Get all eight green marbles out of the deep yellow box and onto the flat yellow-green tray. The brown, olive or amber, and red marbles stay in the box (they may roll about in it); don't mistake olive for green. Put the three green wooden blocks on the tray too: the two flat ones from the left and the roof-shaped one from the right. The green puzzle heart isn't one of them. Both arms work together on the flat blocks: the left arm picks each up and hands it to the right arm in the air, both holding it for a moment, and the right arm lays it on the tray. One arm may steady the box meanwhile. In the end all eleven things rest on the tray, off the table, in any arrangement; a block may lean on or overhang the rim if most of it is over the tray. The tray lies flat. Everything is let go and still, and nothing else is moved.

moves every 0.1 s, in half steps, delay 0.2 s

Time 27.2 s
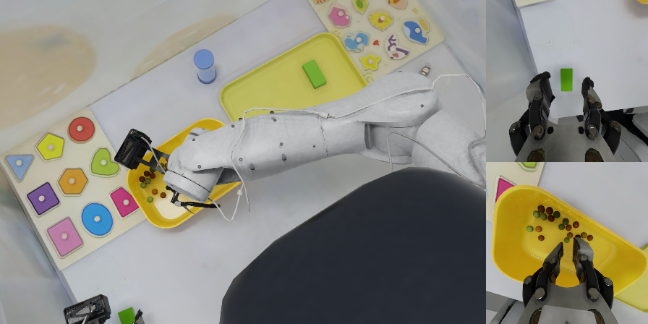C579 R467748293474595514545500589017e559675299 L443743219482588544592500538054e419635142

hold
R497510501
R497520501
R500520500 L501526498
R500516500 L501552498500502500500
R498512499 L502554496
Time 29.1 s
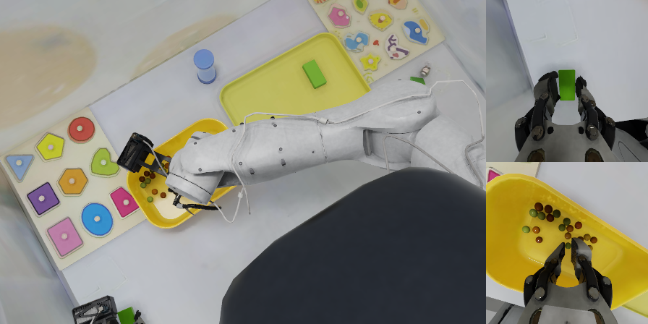C579 R468750293474596513545500590011e561676298 L443748219480584550593500537030e420641142

R537434524 L503456499511502505490
R529452523 L502490496
R525466517
R520470514
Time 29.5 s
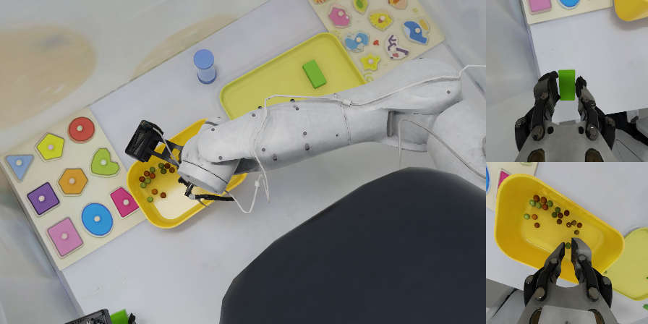C579 R475739296473595513544500590011e568672304 L443739219478579557593500537030e419633141

R513476511
R508480511
R509482509
R508484511
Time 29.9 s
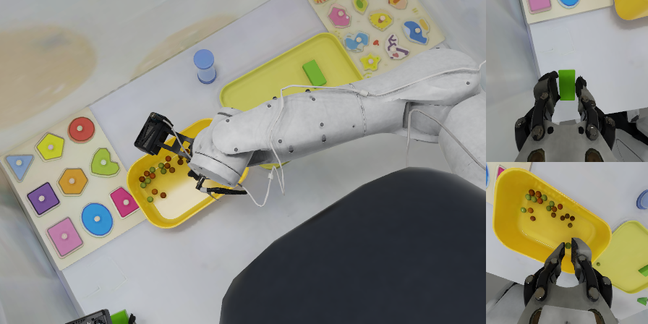C579 R479735297473595513544500590011e572670306 L443739219478579557593500537030e419633141

R506484510
R507484508
R505484507
R504488506
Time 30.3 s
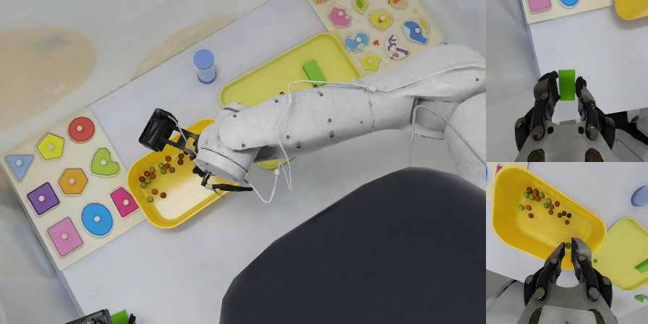C579 R481733298473595513544500590011e574669307 L443739219478579557593500537030e419633141

R499490506
R497494505e499490506
R497494505
R499496506
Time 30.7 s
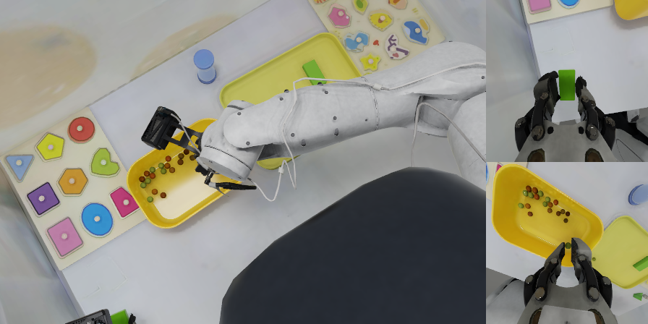C579 R482731298473595513545500589011e575668308 L443739219478579557593500537030e419633141

R498496504
hold
hold
hold
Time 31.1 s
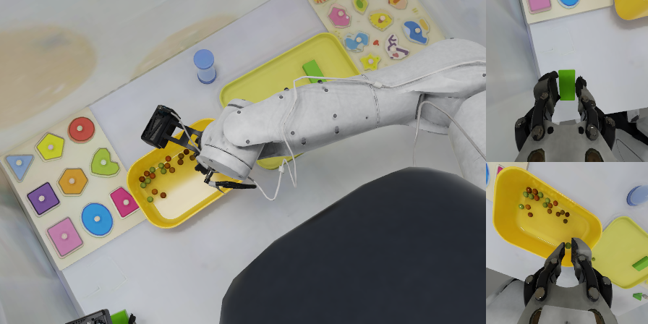C579 R482731299473595514545500589011e577667308 L443739219478579557593500537030e419632141

R521504512500496500500 L500498500503500495490
R542510524499492497500 L502494501503500488490
R559516535499490497500 L499492502504500487490
R561516534499488497500 L500490504507502486490
R564518533499490497500 L499490506507502486490
R560516531499490497500 L499490506505502485490
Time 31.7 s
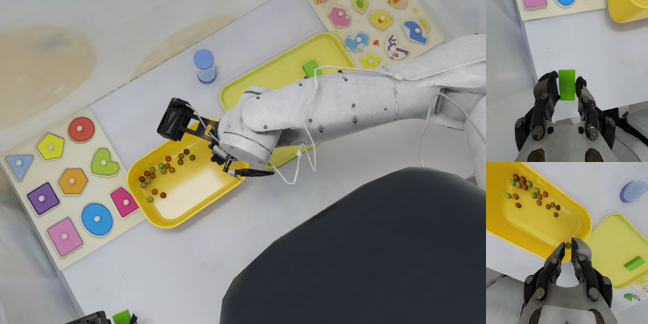C579 R492733305473596511537499593011e586665309 L445738219487579559593488536030e418628142

R564518533499490497500 L504490511505502485490
R561518534499490497500 L503490512505500485490
R553536528499492497500 L508488515506500483490
R543554521499492497500 L509486518509502482490
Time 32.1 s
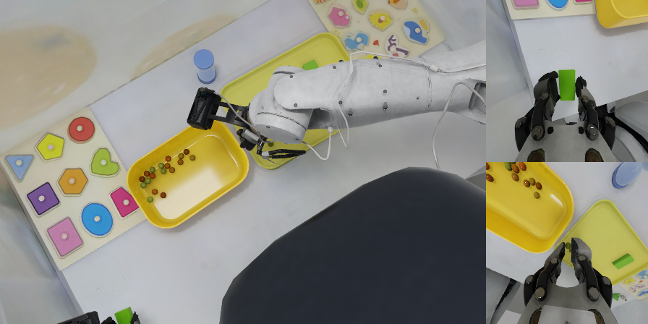C579 R504736312474596509530499595011e597663309 L446736221497578562590475535030e418624143

R538556514498494495500 L508490515507502486490
R523556507 L513488519506500483490
R508556502 L524484529508502475490
R505548494 L528482538510502474490
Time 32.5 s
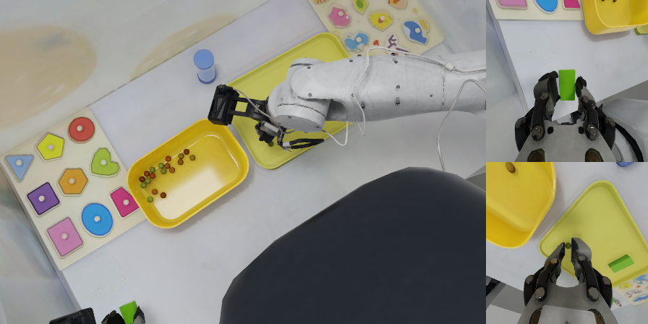C579 R510745316474596508526499597011e601663307 L450734224509575566586462532030e418623143

R503534493 L529482541509502476490
R502518496500500500514 L538482545509502476490
R502508496500500500510 L541480549510502474490
R502504496500500500506 L545480550510502474490
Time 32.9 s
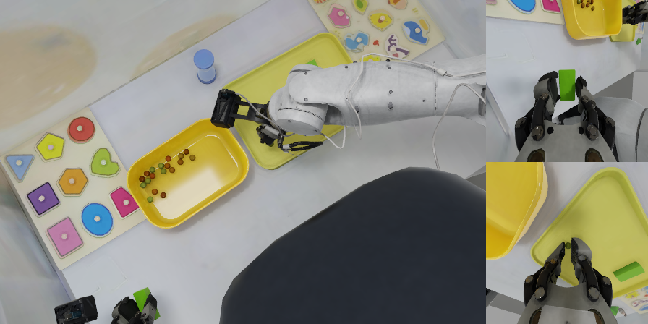C579 R510752316474596508526499596014e601665306 L457730232523567570578444528030e418627143

R502504496 L541480553509500476490
R501498494498494508500 L539482548510500474490
R501492494498490514500 L532484540510502474490
R504482491498488523500 L527488535510502474490
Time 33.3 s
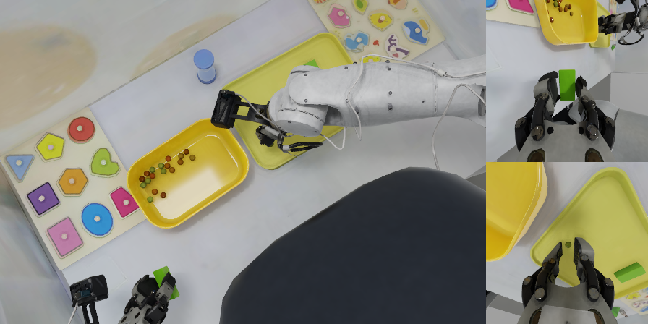C579 R510752316471596507524500597021e603665306 L467726242537557574565428523030e419636143

R500472487498484532500 L527488535510502474490
R501470479496484531500 L527488535510502474490
R501468474496484531500 L527488535510500474490
R499462466498484532540e552488474 L527488535510500474490
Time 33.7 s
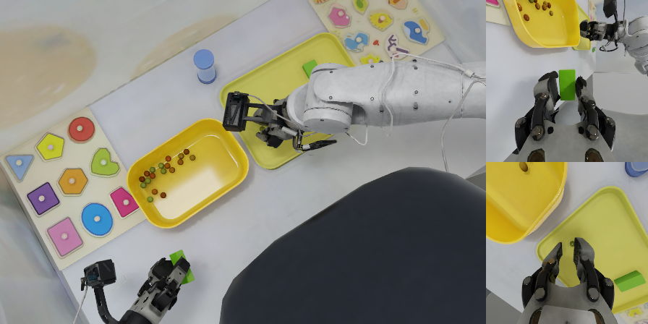C579 R509747313452588502513505599021e612662303 L473724248548543576550415516030e420646144

R501460461498484532540e551488473 L530488534509502473490
R499456451495484533540 L527490535508502475490e523558509
R501456447496484531526 L527488535509502476490e525558508
R502474468498490517514 L515492520505498485490
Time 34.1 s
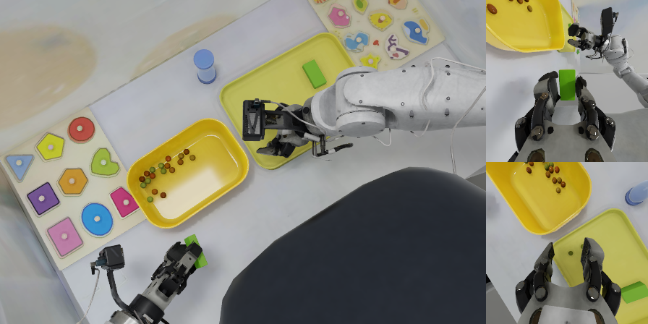C579 R508738305432573493499509600065e621659299 L480722255556528578533406510030e422656146

R501476465499490515505 L514496518504500487490
R497462452498488523500 L520492523507500481490
R498468453497490521500 L517492524506500483490
R501472452497488521500 L523492522507502481490
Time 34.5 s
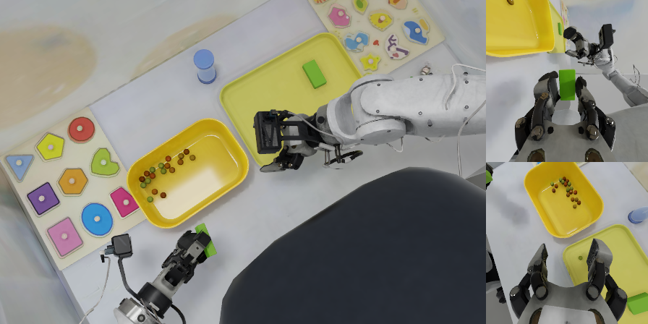C579 R507730297421560486489508599079e626657296 L484720260559517579520402505030e426664148

R498464444498484528500 L526490528509502476490
R499462442496482531500 L531490533509502473490
R501470447495482529500 L527492531508502475490
R503486470497490516500 L517494519505500485490
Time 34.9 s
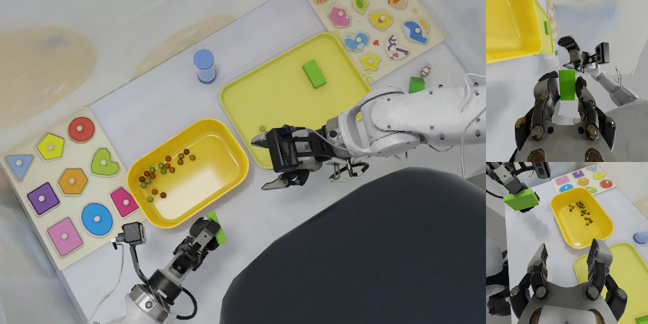C579 R506721287413543476476506597079e629655295 L489717265562502578504400500030e430672152

R502490477498494513500 L515498516503500488490
R500484473498492517500 L515496516504500487490
R501488474498490514500 L515494516503502488490
R501492480497492512500 L512496512503502490490
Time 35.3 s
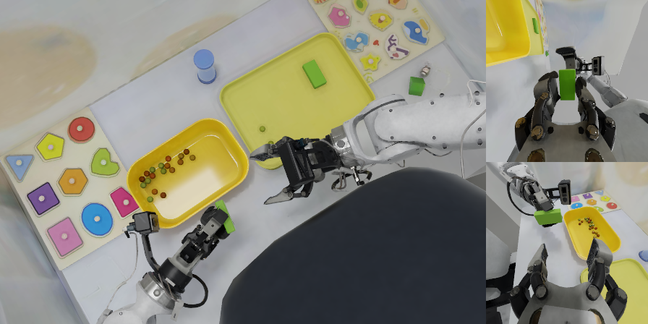C579 R506717281410530469469503595079e630656294 L493716269562492578492400496030e434678156

R500494487498496508500 L507496508503500493490
R502498487499496506500 L506500505
R501496485499496506500 L506500505500500496490
R501496485497496505500 L506498505501500494490
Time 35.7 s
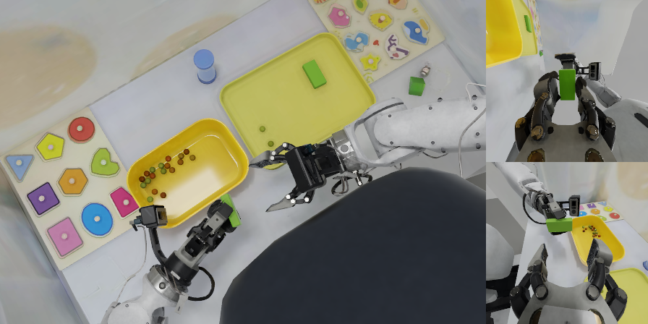C579 R506714278409523466465501594079e629657294 L495715271562488577488401494030e436681159

R499494484498496508500 L506498505503500495490
R500494487498496508500 L506498505503500495490
R500500491 L505498504
R500504496
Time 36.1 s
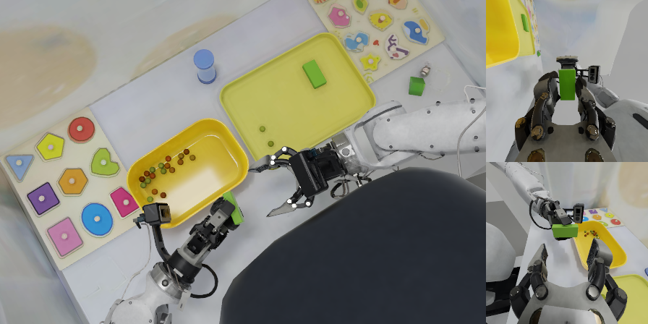C579 R506713275409518463462500593079e629657294 L496715272562485577484402493030e437682160

R502504496 Le507504495
R502504496 Le507504495
hold
hold
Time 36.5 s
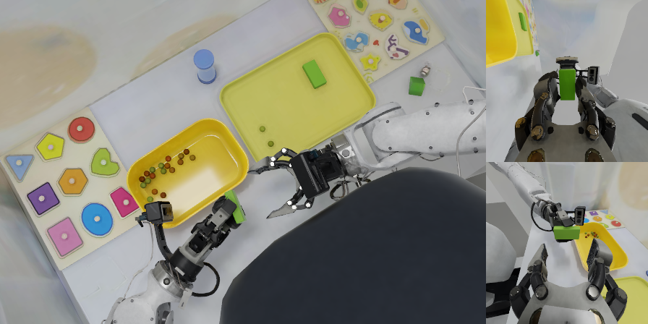C579 R506713275409518463462500593079e628658294 L496715273562484577483402493030e438683160

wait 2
R484504492497500505500
R473506487496500509500
R472508484494500508500
R484506492
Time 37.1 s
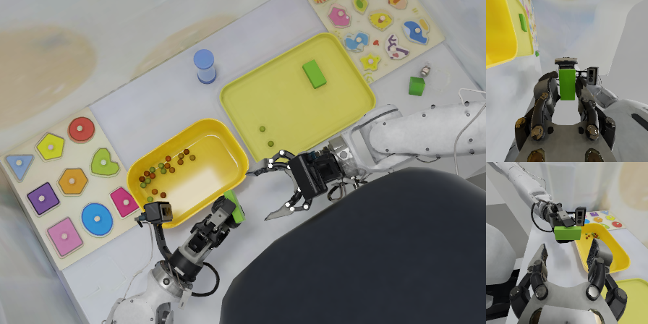C579 R503714273409514462462500592079e627660294 L496715273561484577483402493030e438683160

R486504493
R485502495
R485502495
R487502496
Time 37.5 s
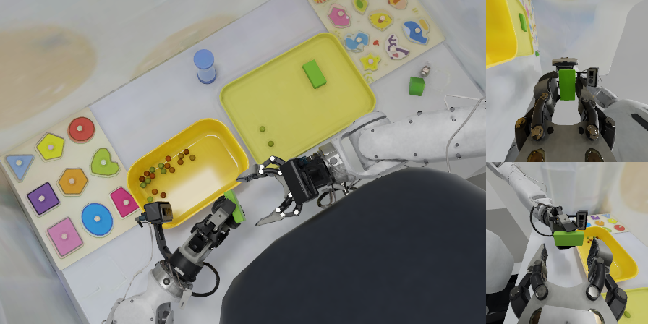C579 R499714271408512462462501592079e624664294 L496715273561484577483402493030e438683160

R488502497
R487502496
R486502498
R491500500
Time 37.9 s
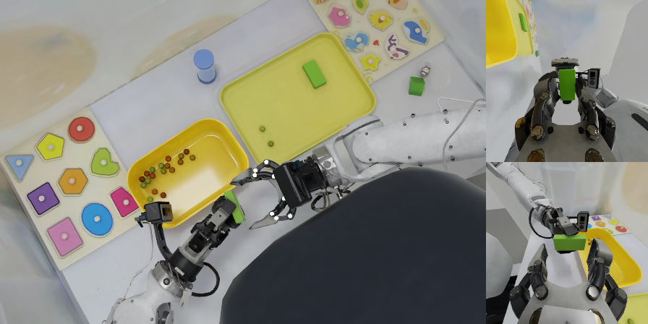C579 R497715270408512462462501592079e622666295 L496715273561484577483402493030e438683160

R496500503500500500466
R498500504500500500466
R499498502500500500478
R498496499500500500488
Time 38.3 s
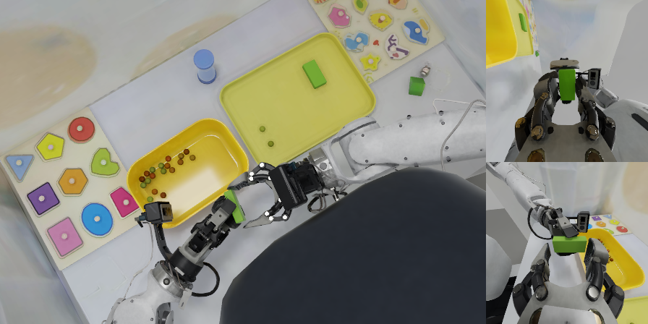C579 R496716270408512462462501592059e621666295 L496715272562484577483402493030e438683160

R498498499502500501488
R498498499502500501488
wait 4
L500500500500500500526
L500500500500500500526
L501500498500500500519
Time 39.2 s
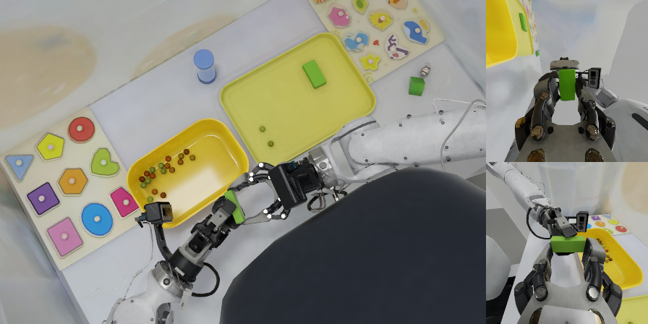C579 R496715270408512462462501592059e621666295 L496715273562484577483402493035e438683160

hold
hold
hold
hold
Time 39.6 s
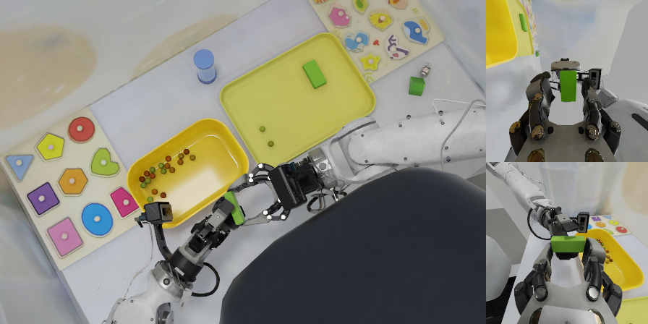C579 R496715270408512462462501592059e622665295 L496715273561484577483402493054e438683159

R523500518 L489502486
R545500531 L479504474
R550514548508502484490 L476504471498498508500
R540522555514500471490 L479498474498496513500
R529518560516498468490 L485494484498494519500
R522520566517500468490 L493496492497492525500
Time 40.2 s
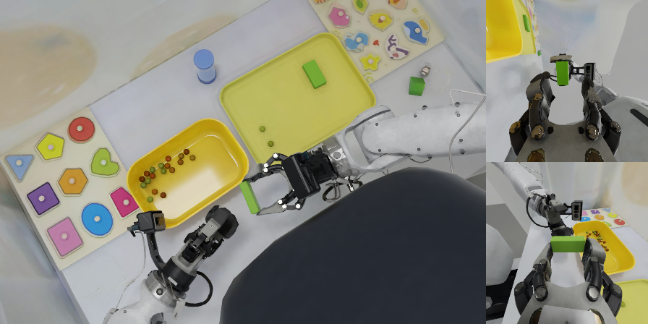C579 R505718277411523462461501592059e626660295 L492715268561487578488401493054e436679155

R521520568517500468490 L494492495499490526500
R521520568517500468490 L490494493499490524500e497480470
R520520569517500468490 L487494489499492524500e497478470
R520522569517500468490 L486494489497490525500
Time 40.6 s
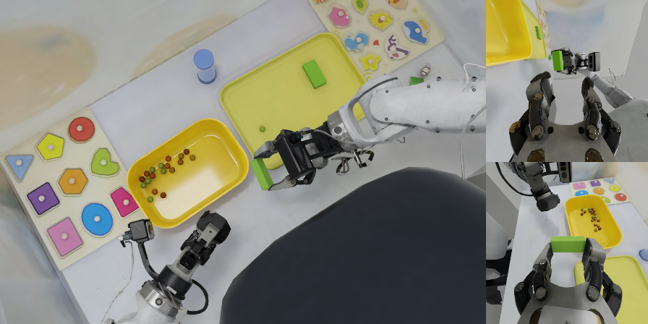C579 R510724289420549465460501592058e627655296 L490715266557500582507400495054e433674150

R518522569517498468490 L482494487497490525500
R517520566517498468490 L482494482499492524500
R518520569517500468490 L476496480499492526500
R519520567517500468490e473514516 L475496479497490525500
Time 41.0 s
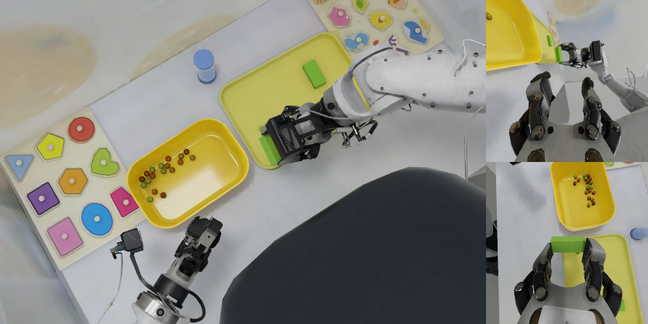C579 R515730302436571471459500591058e624654299 L486714264550511586526403497054e431668145

R517522566514498471490e471516515 L476494480498492523500
R515524565512500475490 L478494481499494521500
R515522556510500480490 L479496483498494517500
R517522553510500480490 L478498481499494515500
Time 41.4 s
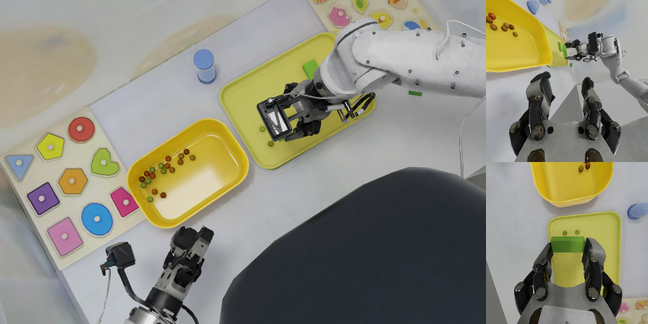C579 R520736316454587480459499591058e619656302 L481714260541521589543410501054e428660141

R521530559512500475490 L473498478498494519500
R516524550510498478490 L476498482497494516500
R514526549511498477490 L471494477498494519500
R520534556515500469490 L464496469499492524500
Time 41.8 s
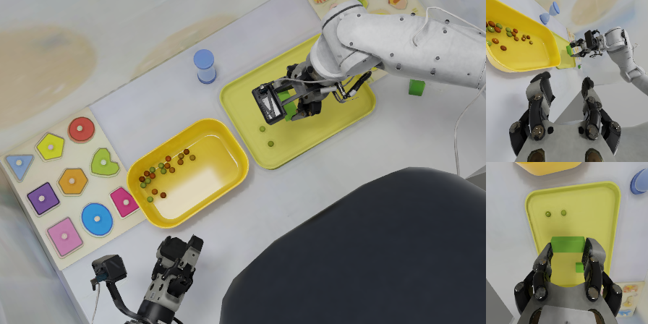C579 R524741326469594486458499591058e611658306 L476713256534526590553415505054e425652139

R516534550516500468490 L457496464499492526500
R513532542516498468490 L458498462497490525500
R509526528512498475490 L464498469496490527500
R505522518510500480490 L475500474497492525500
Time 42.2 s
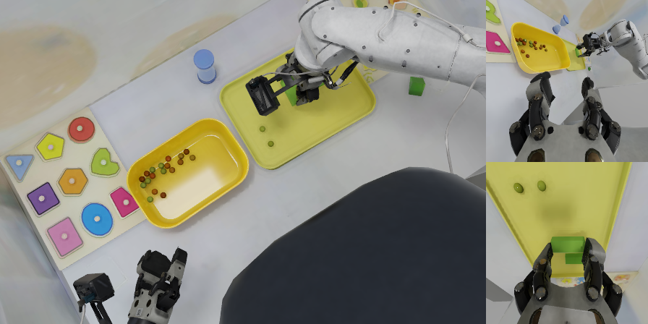C579 R528748336492600497457499590058e602660309 L467712250522532592567427510054e422641139

R505520513505500489490 L477498478497492525500
R501522507 L475500477495492524500
R503514504498500499516e493494505 L478498476497492525500
R504508497498500499516e495490506 L478500476497492525500
